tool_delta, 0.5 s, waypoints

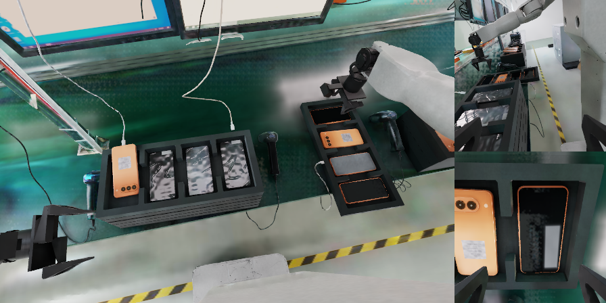R 418 681 548, -3 100 2, -16 -3 99, 83. L -295 491 56, 99 0 14, 14 17 -98, 89. Base. Head -9 63. Camera 803, -1 89 45, 100 1 0

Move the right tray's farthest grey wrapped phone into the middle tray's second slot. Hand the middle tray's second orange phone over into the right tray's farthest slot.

R490459463501499501501 L500500500499500499501 B500500500
